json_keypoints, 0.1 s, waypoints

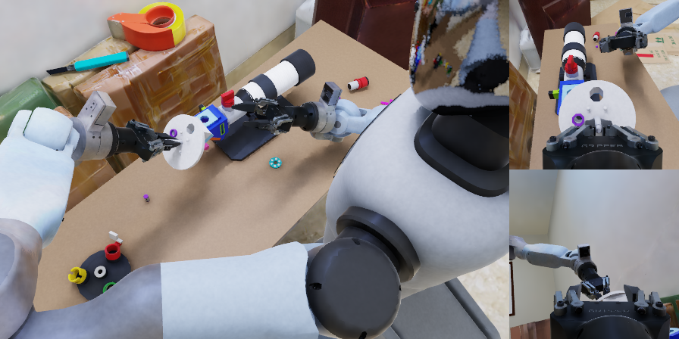R 397 -25 711, 42 81 41, 91 -35 -24, 65. L 465 110 678, -9 -71 -70, -99 16 -4, 10. Camera -15 357 1415, 36 -37 -86, -72 -70 0
{"right": {"points": [346.8, -122.2, 661.8, 358.2, -10.0, 720.8, 435.2, -39.3, 700.8]}, "left": {"points": [476.3, 195.8, 760.9, 450.6, 112.7, 677.0, 480.0, 107.9, 678.0]}}

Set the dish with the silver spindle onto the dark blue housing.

{"right": {"points": [337.9, -113.1, 659.3, 361.4, -1.5, 716.0, 434.5, -35.1, 687.5]}, "left": {"points": [495.6, 200.9, 764.0, 479.2, 132.0, 666.7, 499.0, 129.1, 667.4]}}
